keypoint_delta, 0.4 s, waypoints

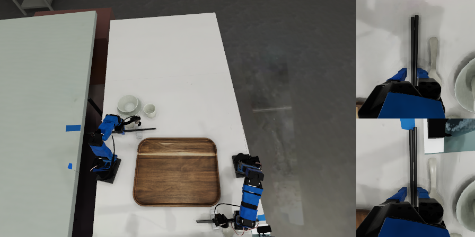R 222 889 -32, 0 100 1, 2 1 -100, 18. L -310 889 395, 0 100 0, -8 0 100, 17. Camera 912, -2 89 46, 100 2 0

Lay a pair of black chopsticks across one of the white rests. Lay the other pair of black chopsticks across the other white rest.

R499480502499499505499499496 L501482499499502499500500490
